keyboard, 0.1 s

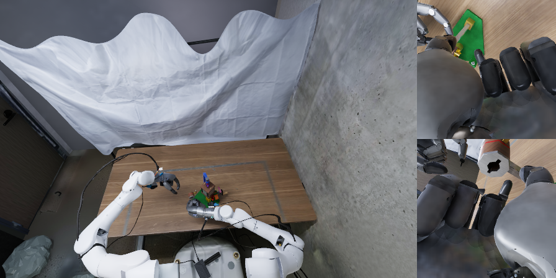R -141 1187 531, -31 16 94, 95 8 31, 18, tips -67 -151 218, -66 -176 218, -31 -144 124, -10 -148 121, 4 -149 111. L -235 1105 557, 32 84 -45, 2 46 89, 33, tips -52 140 226, -51 183 227, -23 143 133, -4 147 129, 11 154 118. Camera 1311, -2 75 67, 100 3 0

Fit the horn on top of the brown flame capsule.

R> d2 r1 s4 z2 L> a11 f3 w3 i1 j1 x1
